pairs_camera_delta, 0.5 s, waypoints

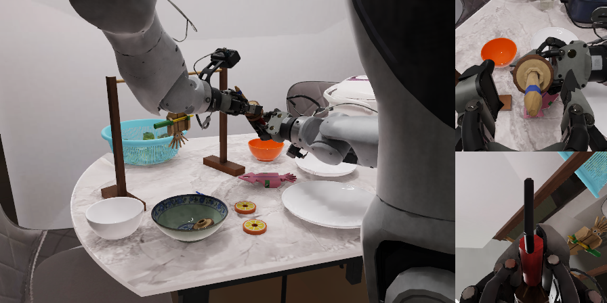R 67 -82 993, -70 -23 68, -53 80 -27, 7. L 48 -112 925, 71 4 71, 68 26 -69, 68. Camera 407, 0 -95 -32

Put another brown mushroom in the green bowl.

R: position x=+1 y=+0 z=+1 rotation rx=+0.0 ry=+0.1 rz=-0.2 grip=-7 | L: position x=+2 y=+1 z=+0 rotation rx=-0.1 ry=+0.1 rz=-0.2 grip=-34
